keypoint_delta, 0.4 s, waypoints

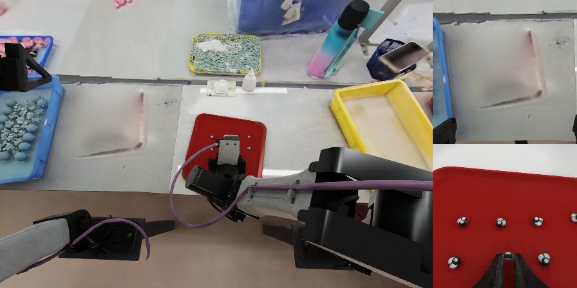R 25 557 192, 4 54 84, 100 -1 -4, 8. L -358 262 232, -1 88 47, 100 2 -3, 90. Camera 577, -1 93 36, 100 1 0

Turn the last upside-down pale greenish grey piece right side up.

R495492501504492504492493504 L500500500
